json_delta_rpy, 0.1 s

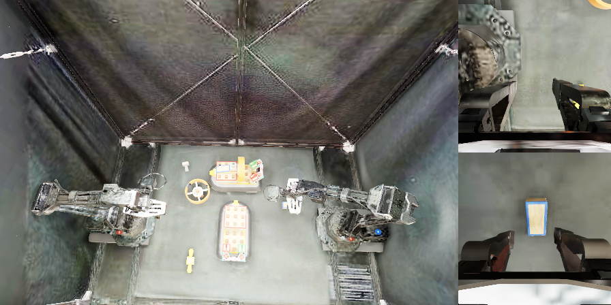R 109 -248 69, 1 1 -100, -100 4 -1, 52. L -2 334 200, 0 -1 -100, 0 -100 1, 46. Camera -219 19 1228, 44 2 -90, 3 -100 0

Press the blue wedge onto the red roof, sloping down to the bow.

{"right": {"position": {"x": -0.1, "y": -0.4, "z": -2.7}, "rotation": {"roll": 0.0, "pitch": -0.3, "yaw": 0.4}, "grip": 1.00}, "left": {"grip": 0.87}}
